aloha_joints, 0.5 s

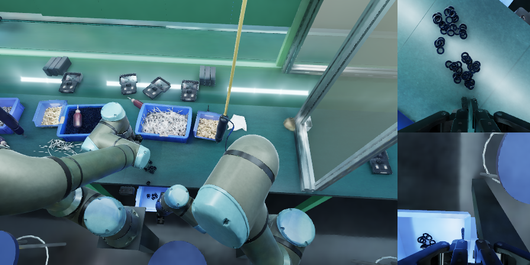R joints 150 -60 139 -188 -82 -29, 83 181 -57, 3 34 -94, -100 0 -3, 7. L joints 70 -96 147 -142 -90 -57, 327 326 25, 0 0 -100, -60 80 0, 6. Camera -140 8 1002, 51 1 -86, 5 -100 1
[1.215, -1.672, 2.572, -2.487, -1.576, -0.989, 0.07, 2.614, -1.056, 2.430, -3.278, -1.432, -0.498, 0.08]

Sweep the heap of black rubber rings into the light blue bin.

[1.146, -1.684, 2.627, -2.528, -1.575, -1.058, 0.08, 2.614, -1.056, 2.430, -3.278, -1.432, -0.498, 0.00]
